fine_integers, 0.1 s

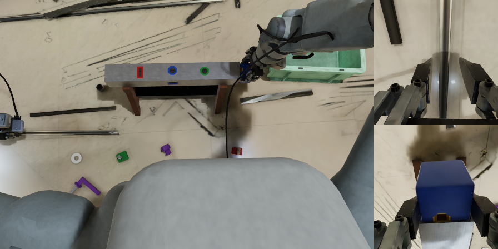R 425 -165 259, -1 24 -97, -100 -1 0, 51. L 271 676 62, 0 0 -100, -100 0 0, 32. Camera 101 26 1196, 16 0 -99, -2 -100 0
42474,-16537,25918,-21021,20852,2630,5099,27091,67638,6162,-22193,22215,51,3152

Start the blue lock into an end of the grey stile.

42498,-16545,25932,-21017,20871,2636,1603,27108,67628,6166,-22193,22209,33,3200
